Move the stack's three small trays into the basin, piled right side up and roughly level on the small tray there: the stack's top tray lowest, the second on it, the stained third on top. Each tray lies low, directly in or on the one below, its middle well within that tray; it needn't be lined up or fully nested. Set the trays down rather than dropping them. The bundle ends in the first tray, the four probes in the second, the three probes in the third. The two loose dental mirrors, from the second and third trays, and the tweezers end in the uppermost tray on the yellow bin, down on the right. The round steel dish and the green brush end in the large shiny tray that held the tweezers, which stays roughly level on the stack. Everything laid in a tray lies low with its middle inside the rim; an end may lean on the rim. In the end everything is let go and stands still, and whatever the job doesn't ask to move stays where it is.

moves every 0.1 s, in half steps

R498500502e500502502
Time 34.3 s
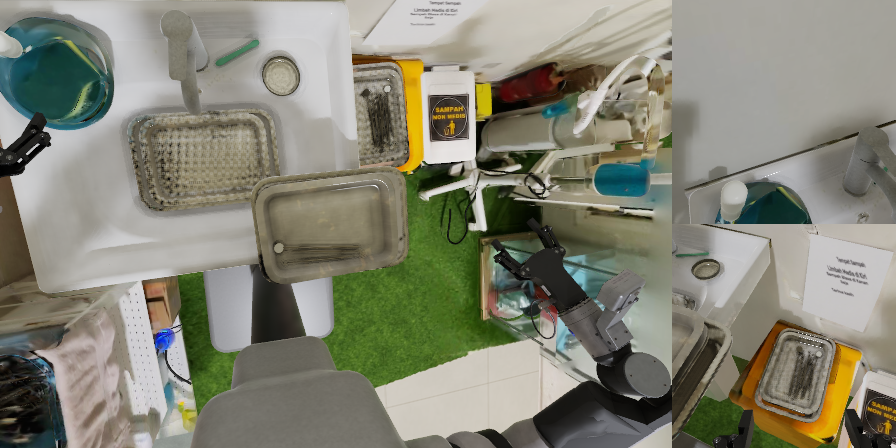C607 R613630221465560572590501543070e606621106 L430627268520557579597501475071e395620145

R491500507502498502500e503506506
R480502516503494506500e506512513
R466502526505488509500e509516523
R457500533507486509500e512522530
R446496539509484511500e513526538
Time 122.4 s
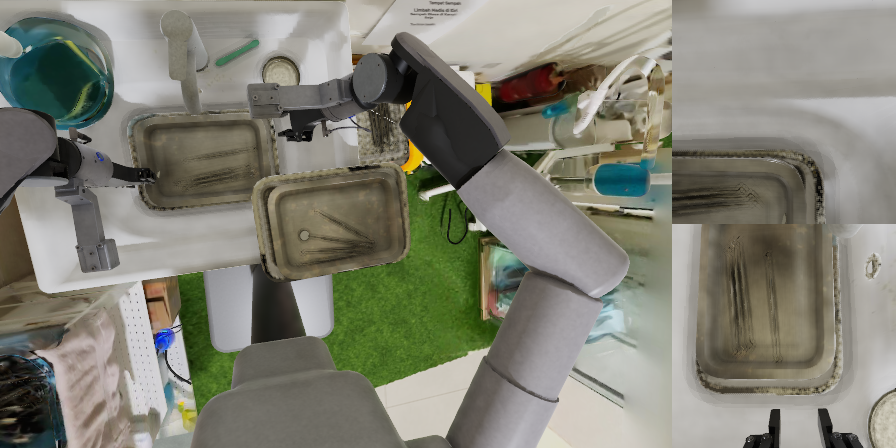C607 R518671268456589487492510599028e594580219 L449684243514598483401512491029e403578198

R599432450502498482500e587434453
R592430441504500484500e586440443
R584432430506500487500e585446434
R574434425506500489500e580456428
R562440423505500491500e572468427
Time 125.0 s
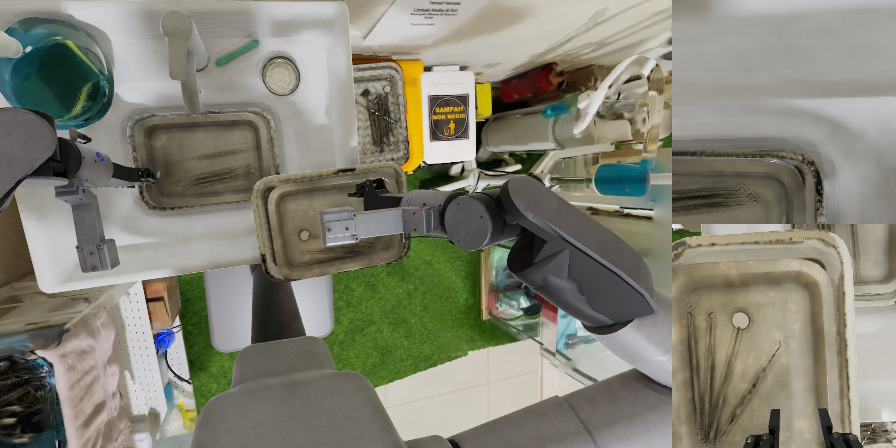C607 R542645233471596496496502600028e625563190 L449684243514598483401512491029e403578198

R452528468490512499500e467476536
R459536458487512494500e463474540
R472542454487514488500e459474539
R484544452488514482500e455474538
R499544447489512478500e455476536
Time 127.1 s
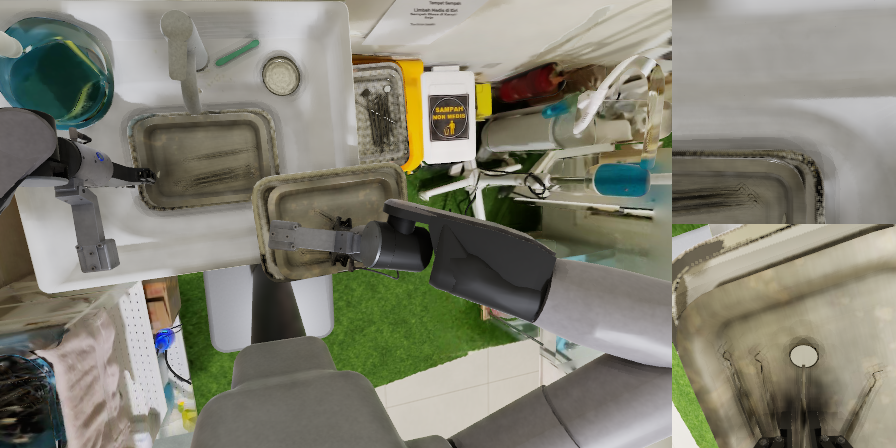C607 R537665213491598483520519596011e607556206 L449684243514598483401512491029e403578198

R500506502
R499506504500500500488
R500506502500500500489
R502504502e506512501
R502504502e506510501
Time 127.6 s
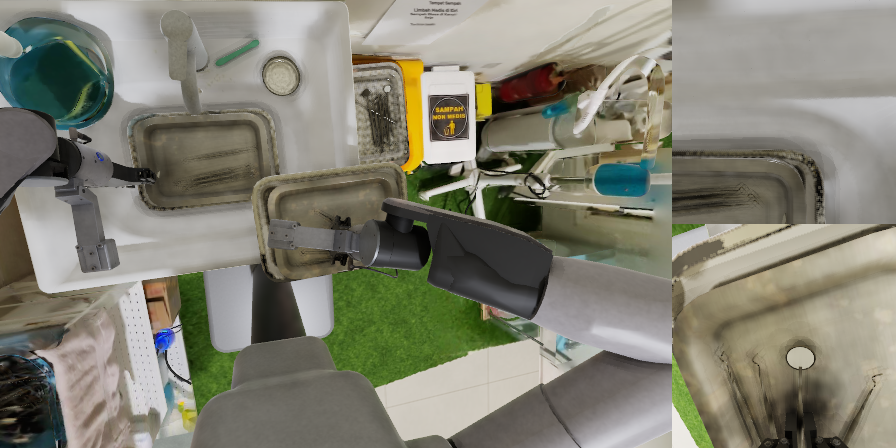C607 R537666214491598483520519596005e607557206 L449684243514598483401512491029e403578198

R501492504
R503480506
R504472513504500499496
R502468516
R500468512
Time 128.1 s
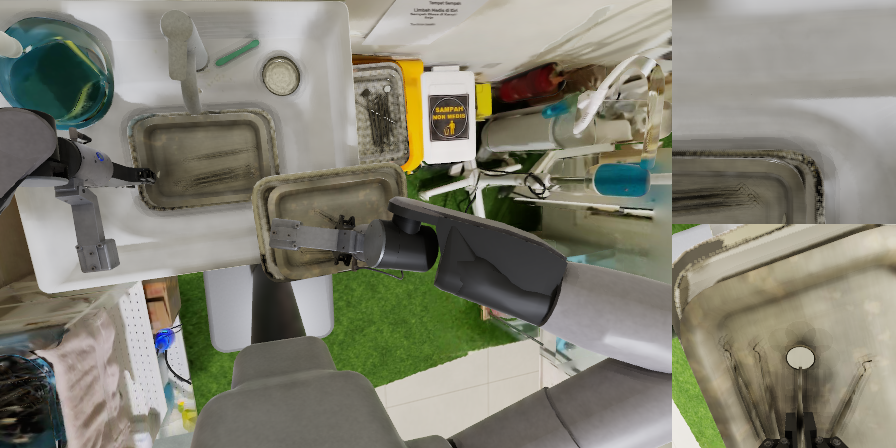C607 R538662214492598483520518596005e608555205 L449684243514598483401512491029e403578198

R500468512
R500468514504502501496
R500468514
R499480510e500480488
R499490508e497484494
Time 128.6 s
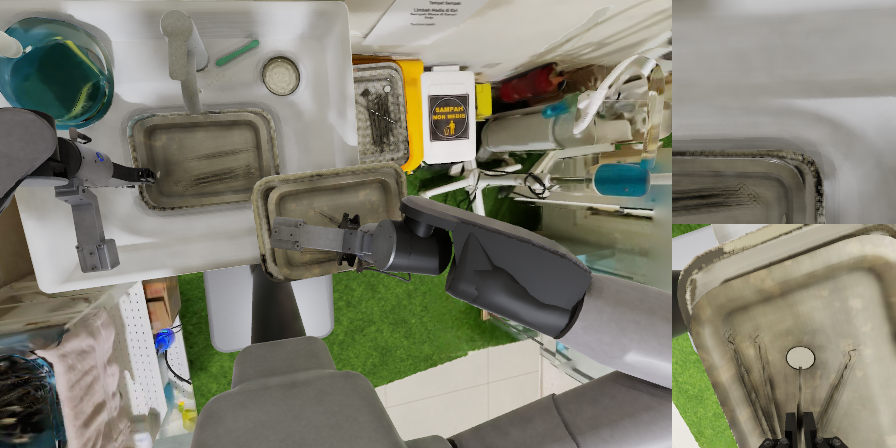C607 R538655216492598484520517596005e609551202 L449684243514598483401512491029e403578198

R501496504
hold
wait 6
R499500504502500502496e502502498
R498498518505500505496e509504495
R500492534509500507496e517510490
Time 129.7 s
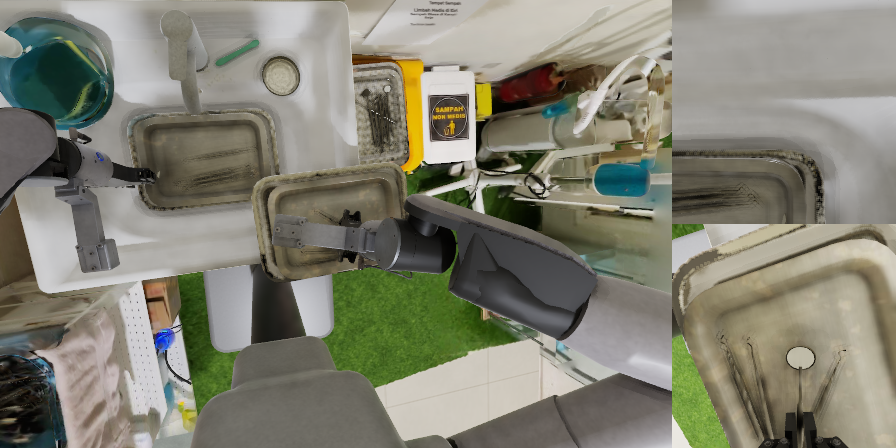C607 R538655219490599487520514597005e610551201 L449684243514598483401512491029e403578198

R499486552511500511496e524516487
R501482567514498516496e531520482
R512480576516498516496e535524478
R526478582516500514496e540528473
R541478586519500512496e540532471
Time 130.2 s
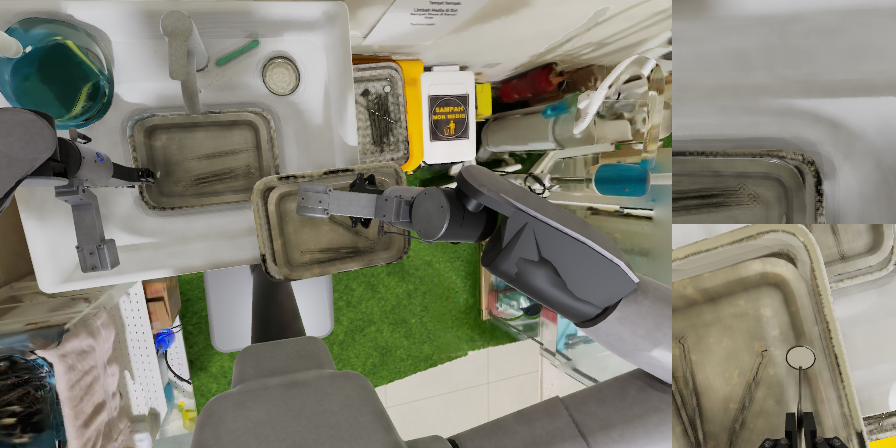C607 R542650238479598501515502599005e618556195 L449684243514598483401512491029e403578198

R556478584519500509496e541532467
R573480578518500504496e539534465
R588484570516500500496e537536462
R601490560513502496496e535536460
R609496548509502491496e531534462
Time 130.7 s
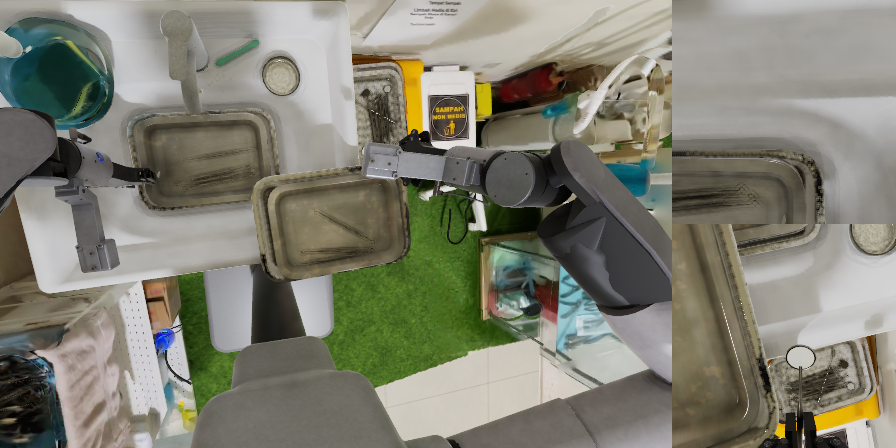C607 R564646256480597515513488598005e627564186 L449684243514598483401512491029e403578198

R612500535507502491496e527532461
R610502522506504489496e525530461
R603504513504506488496e521526466
R584504507501506490496e516520474
R564504502499504492496e511516479
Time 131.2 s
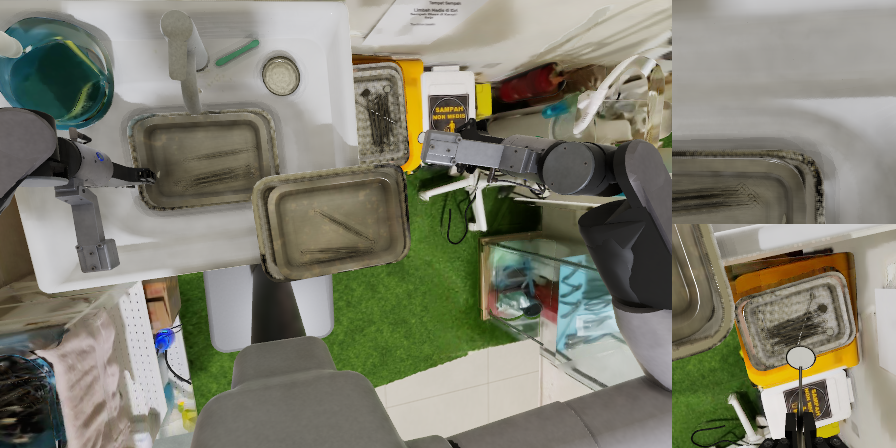C607 R590647261491598518513483598005e633570178 L449684243514598483401512491029e403578198

R536502501e506510487
R514502500e503504492
R504502499
hold
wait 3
R501502506e500500502
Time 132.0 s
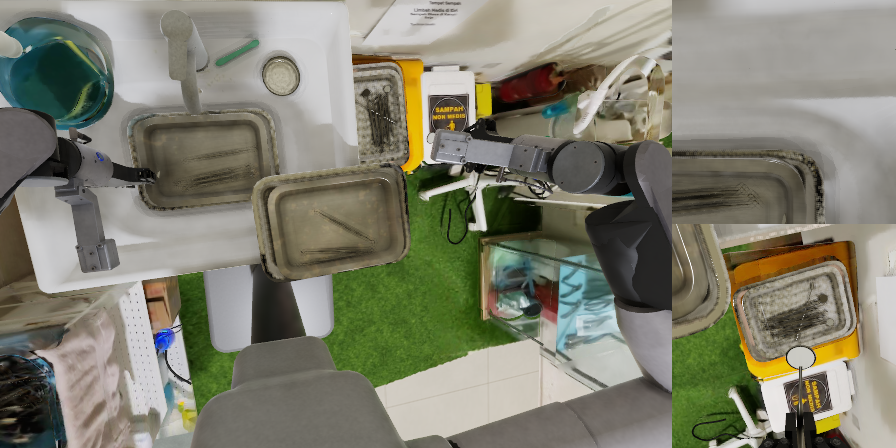C607 R593647261492598518514483598005e633572177 L449684243514598483401512491029e403578198

R506508519504500499496e497502510
R511518538506500497496e493502521
R513530554507500495496e487506535
R513542568509500495496e482512546
R510556578508498497496e477520553
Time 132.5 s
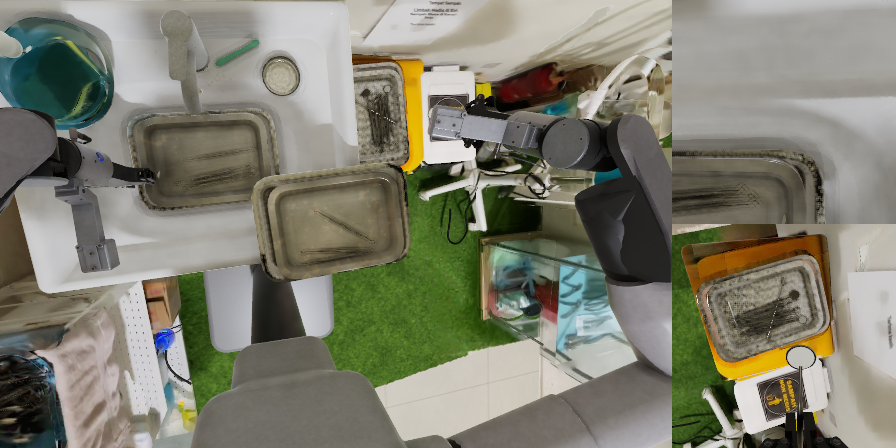C607 R596653274495596526513475596005e630574185 L449684243514598483401512491029e403578198

R506572581510498497496e472530559
R497588584512498500496e468542562
R488604579510498501496e461556564
R481620572509498505496e458572561
R472638559509500507496e455586553
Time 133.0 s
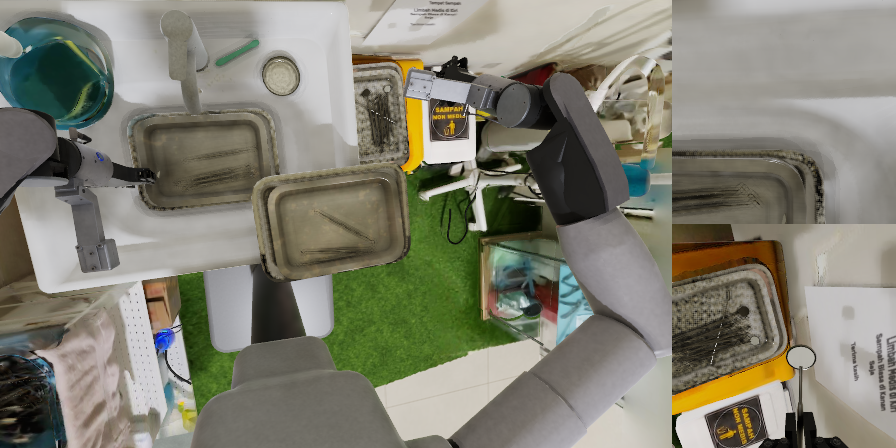C607 R594675297493592539511462592005e621586199 L449684243514598483401512491029e403578198

R471654539507502509496e452598540
R467666518505504511496e450604528
R470672496504508513496e450608514
R473676472502510512496e450608499
R480672451500512512496e451606486
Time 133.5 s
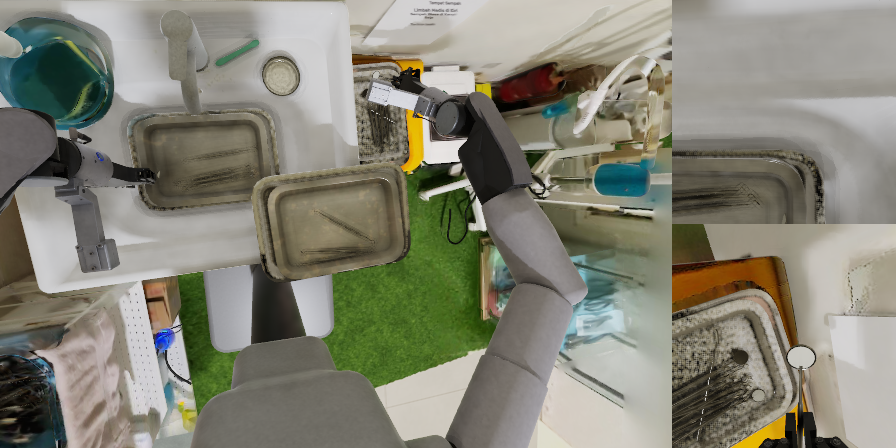C607 R587714301486587547520456588005e609611204 L449684243514598483401512491029e403578198

R486664434498514512496e455598476
R492650422497516510496e460586469
R496630419495516507496e464574467
R498606425495512505496e470560468
R502578440498510504496e477542473
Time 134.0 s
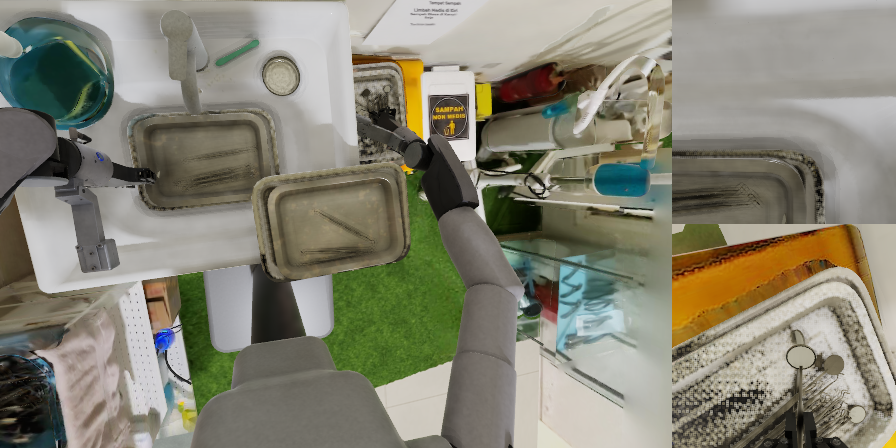C607 R586744285485587548532458585005e600629198 L449684243514598483401512491029e403578198

R501548460498506502496e488524482
R501522480e495510491
R499506494
R499502496
R499504496
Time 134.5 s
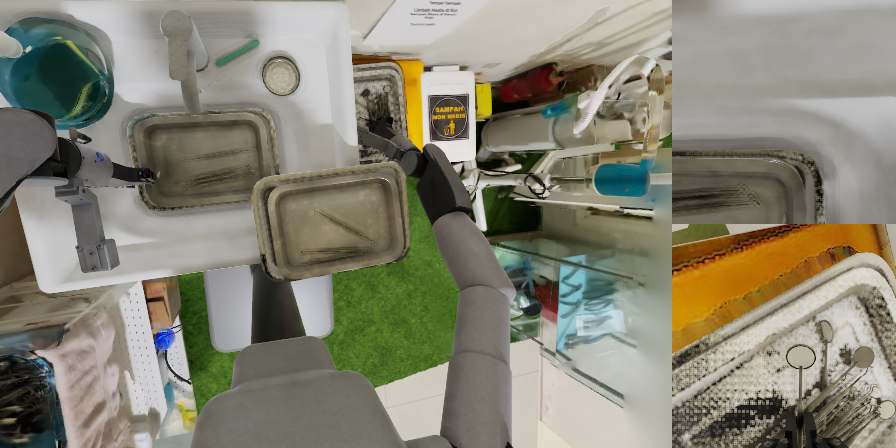C607 R586748282486587548534459585005e599631196 L449684243514598483401512491029e403578198

R499504496
R501502496
R499502496
R499504496
R500504498
hold
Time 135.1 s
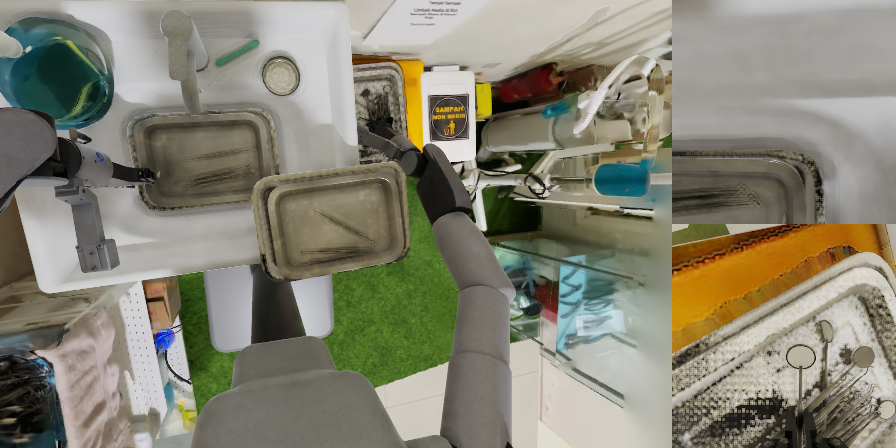C607 R586748282486587548534459585005e599632196 L449684243514598483401512491029e403578198

R499502496
R499502496
R499502496
hold
hold
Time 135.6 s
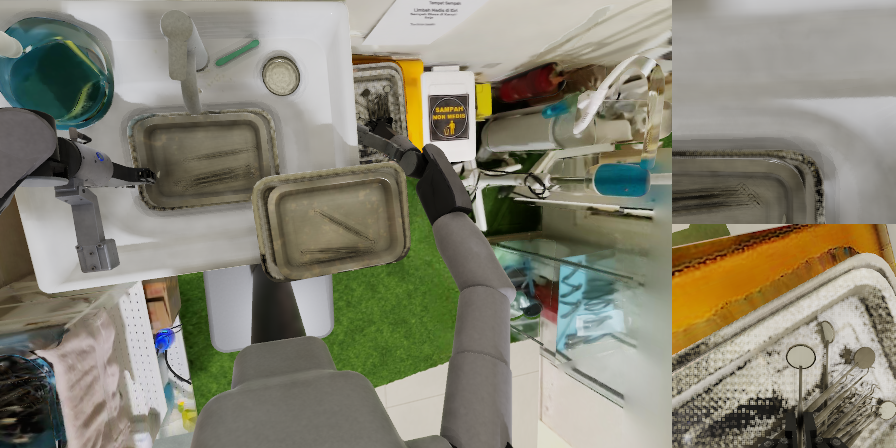C607 R586748282486587548534459585005e599632196 L449684243514598483401512491029e403578198

R500502498500502500514
R500502498500502500514
R500502498500500500510
hold
hold
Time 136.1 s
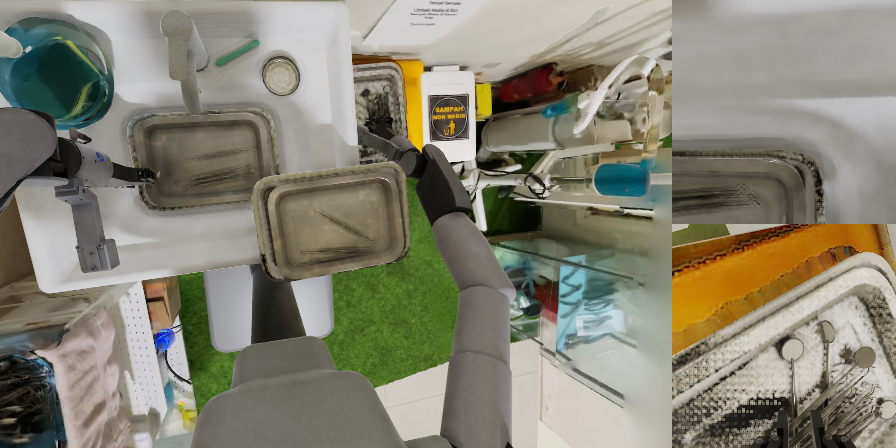C607 R586748282486587548534459585016e599632196 L449684243514598483401512491029e403578198

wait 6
R497492506500500502500e499496504
R487470523498498504500e506484513
R476438543497492508500e515464526
R466404562497490510500e522444535
R466378562494486511500e529428538
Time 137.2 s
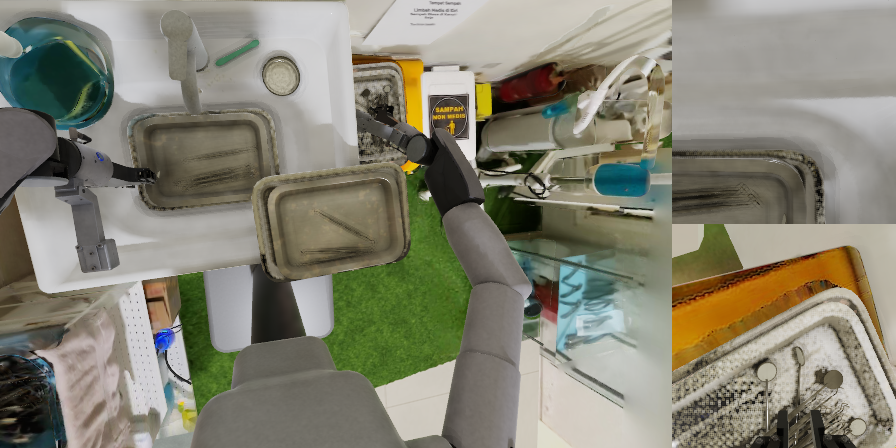C607 R581736288478588542532465588016e603623200 L449684243514598483401512491029e403578198

R461356555492484513500e535412539
R465342540488482513500e540400533
R465334518484482512500e541394524
R471330492482482514500e543388510
R474332464480482516500e545388498
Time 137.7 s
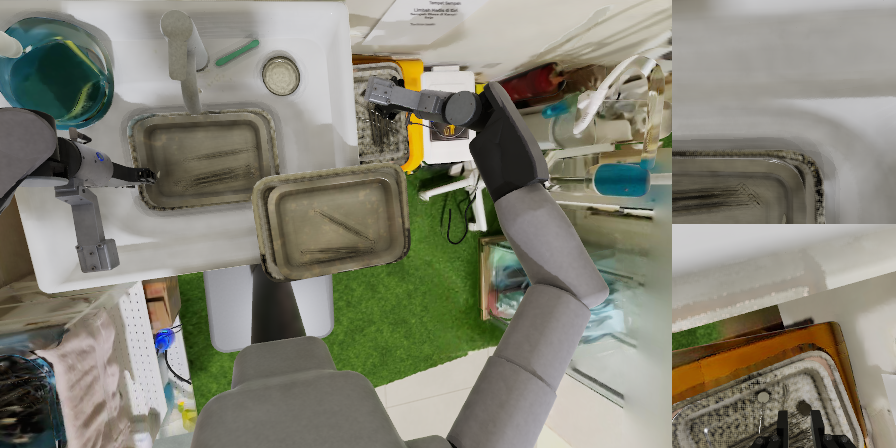C607 R571698289460589523521485597016e612600206 L449684243514598483401512491029e403578198

R483338443478484515500e544394484
R483346427476484515500e540402473
R483358413476484517500e537414466
R481372411478486517500e533428460
R485392413480488516500e529442459
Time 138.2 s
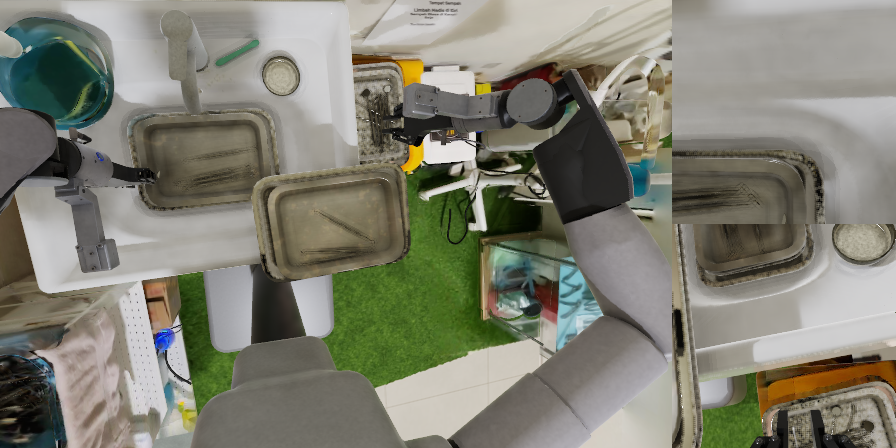C607 R565664267445583495508511599016e621579199 L449684243514598483401512491029e403578198

R486410424482490516500e523456465
R489434442486492512500e516470472
R494460467493496507500e511482481
R498484486e505492491
R501496494
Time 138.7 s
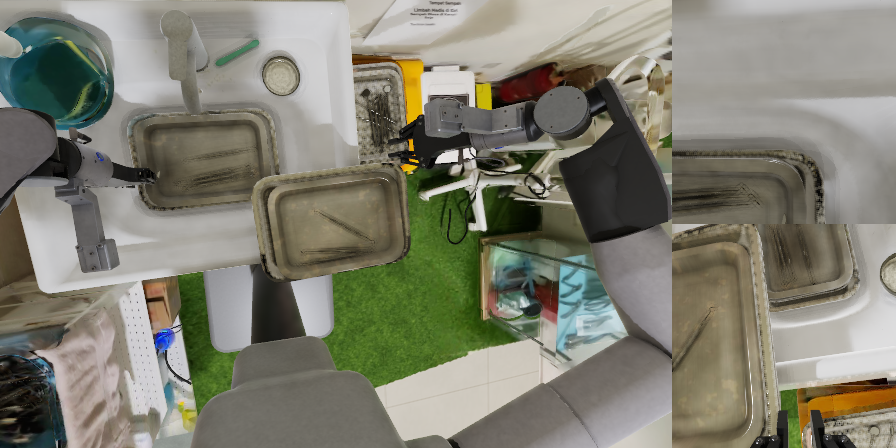C607 R563652257439578486502519598016e625573194 L449684243514598483401512491029e404577199

hold
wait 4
L515494506502500498500e504498502
L562472516507500495500e514486514
L620440524511500491500e529468526
L665412517513502490500e546452536
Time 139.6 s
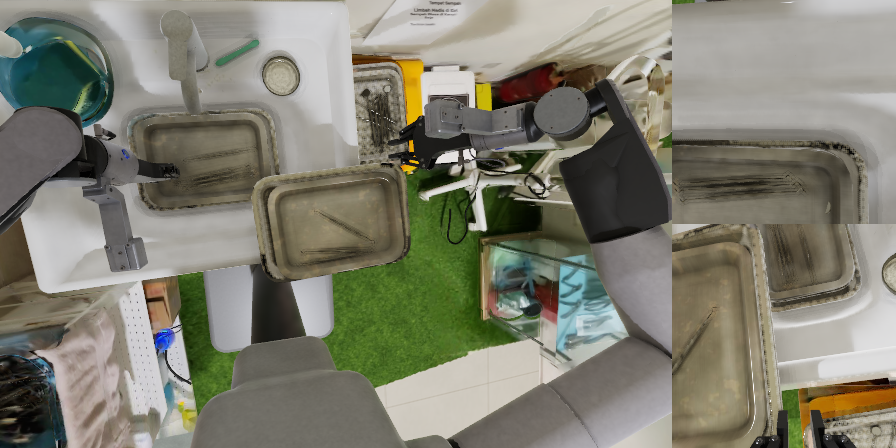C607 R563652257439578486502519598016e625573194 L465676246518598488402517489029e408573201

L683400491511504493500e558440538
L680398453506504499500e568430535
L656406417501504504500e573422528
L615422390496504514500e574422518
L575442377495504522500e571428509
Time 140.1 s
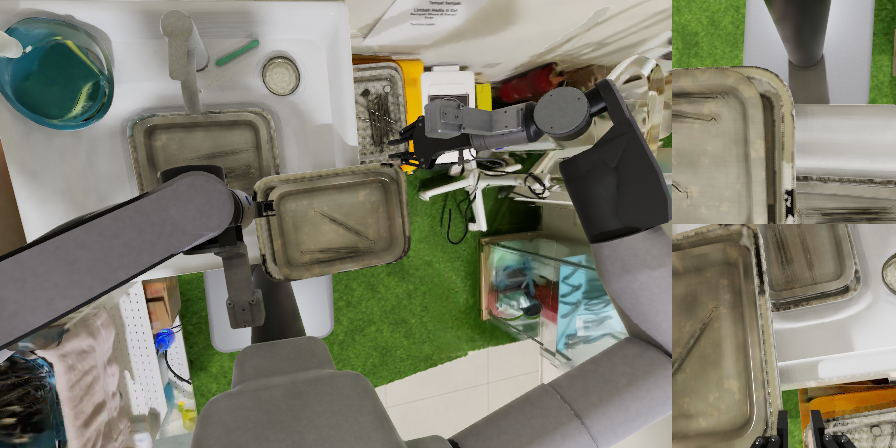C607 R563652257439578486502519598016e625573194 L501655231517598488402515488029e423558208

L540462382495504524500e564438502
L514476405495502522500e551452497
L501488444498502516500e533470496
L499496480501502506500e514488498
L501498496
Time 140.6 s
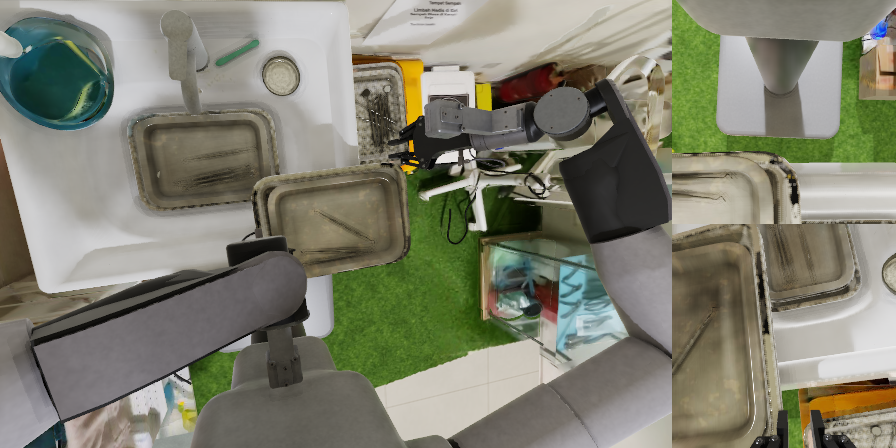C607 R563652257439578486502519598016e625573194 L506650211502599485401500489029e433548208

hold
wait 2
L512522502500500500495
L522542503500500500495
L520546501
L516538500e534506515
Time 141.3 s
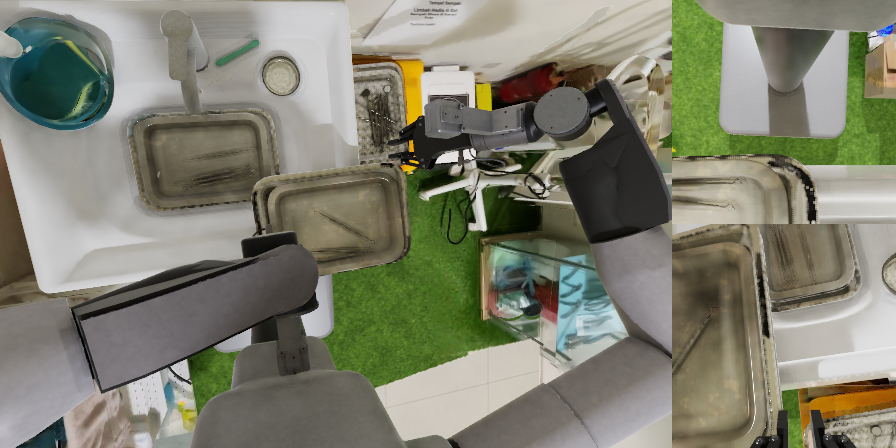C607 R563652257439578486502519598016e625573194 L510656212502599485401501489025e438550212

L512530500e529502510
L506522501
L504520501
L500518500
L498518500
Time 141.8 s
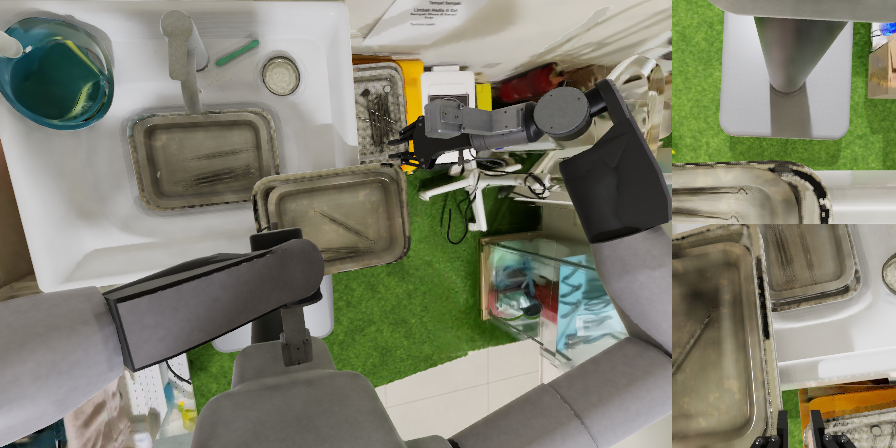C607 R563652257439578486502519598016e625573194 L511661212502599485401500489025e442552213

L500516500
L500514500
L500512500
L498508500500500500475
L494506499500500500475
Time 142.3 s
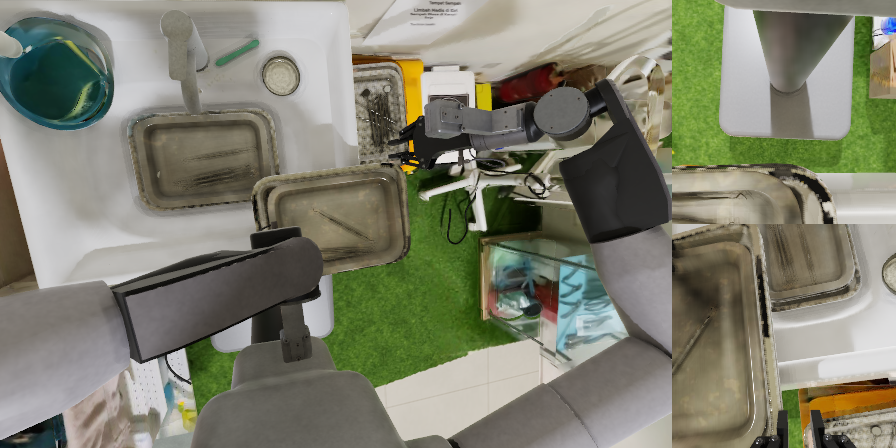C607 R563652257439578486502519598016e625573194 L511663212502599485401500489018e442553214

L496504501500500500483
L496502501500500502483
L496504499500500502483
L496504499
L496504499
L496504501
L496502501
L496502499
L496504499
L496502499
L496502499
L496504501
L496502501
L496492501503500504490
L496484501505500509490
L497466506510502513490
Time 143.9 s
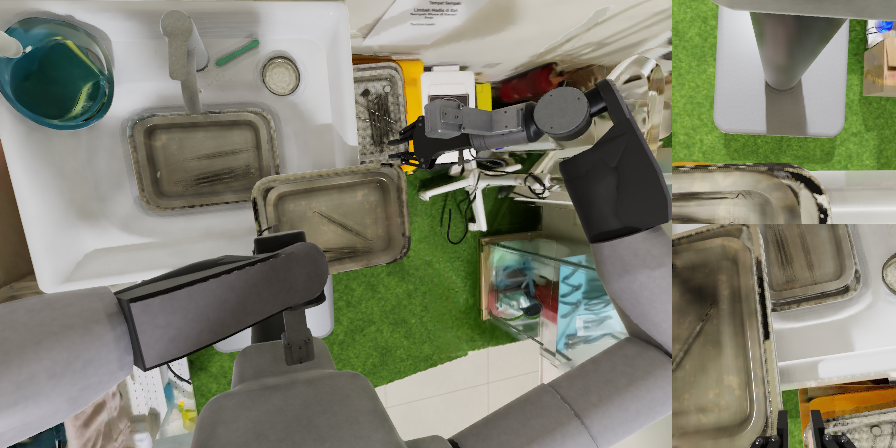C607 R563652257439578486502519598016e625573194 L510661212498599487401496489018e444551213

L499454508514502516490
L503450508516502518490
L507450507516502518490
L507468507511500509490
L505488505e511482489
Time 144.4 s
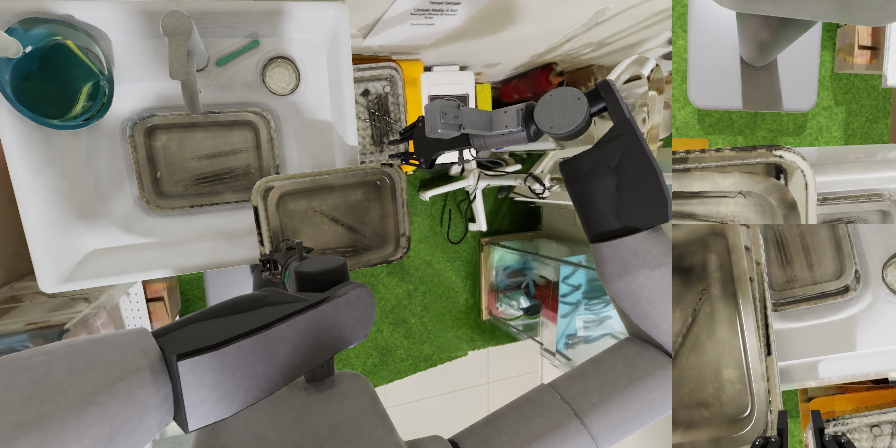C607 R563652257439578486502519598016e625573194 L511652213485599498402485488018e451543210

Le505490495
hold
hold
hold
R495504493503498504500e507506493
R481514475514492516500e522524473
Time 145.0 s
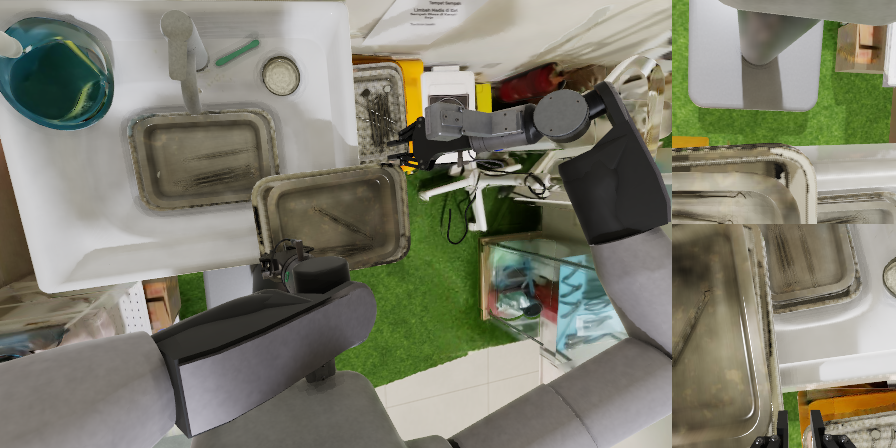C607 R563652256438578486501518598016e625573193 L511651213485599498402485488017e452542209

R467518457525486527500e537544448
R463510445528486532500e541550433
R467498447526490532500e535540430
R481494461517496522500e523524449
R492498481507500509500e511510475
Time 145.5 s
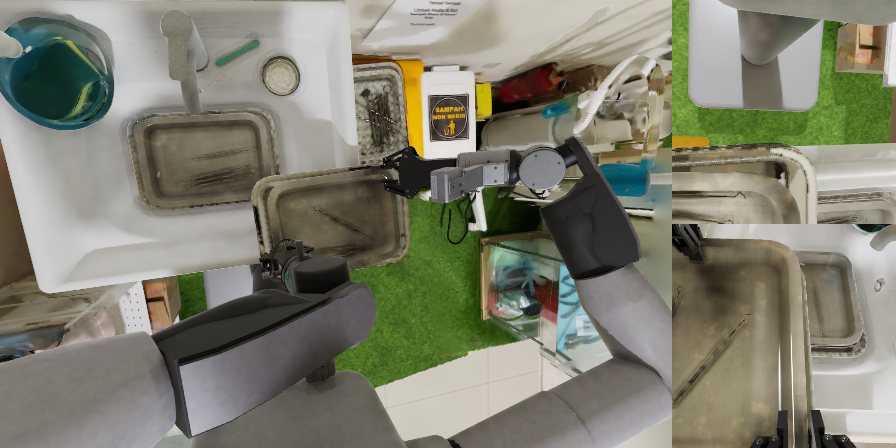C607 R555653246422563496490495599016e633582179 L511651213485599498402485488017e452542209

R499500496
hold
hold
hold
R494502501500498500515
R488506502500498502515
